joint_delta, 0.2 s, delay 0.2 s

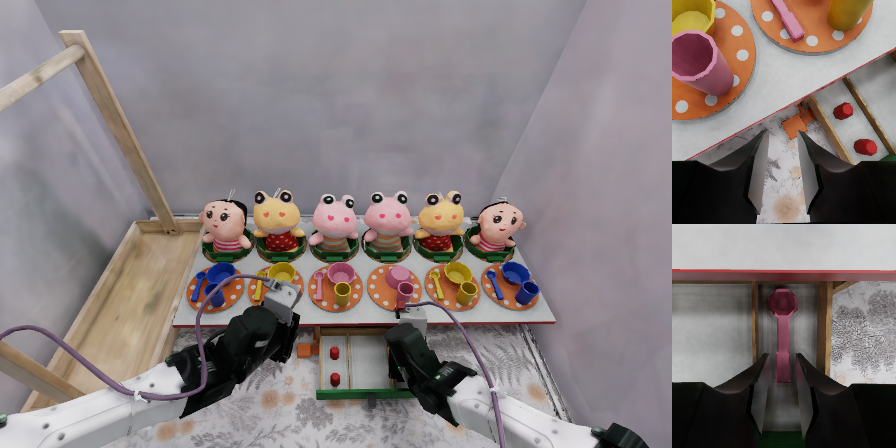R joints 34 68 26 -8 23 25, 253 -198 39, 70 0 -71, 1 -100 1, 22. L joints -49 73 42 -1 -18 -13, 274 56 138, 76 -41 -51, -46 -89 1, 27. Camera -68 -24 810, 70 -3 -71, -1 -100 3

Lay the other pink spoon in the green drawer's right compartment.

R492430562370498495499 L492610714310423397501
